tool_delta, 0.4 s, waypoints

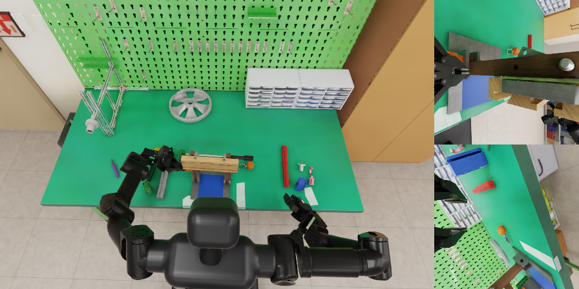R 364 1291 506, -32 43 84, -86 -51 -6, 41. L -187 1289 669, 87 50 -6, -7 0 -100, 0. Camera 1428, 0 84 54, 100 0 0

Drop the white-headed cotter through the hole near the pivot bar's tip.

R517395471509526450501
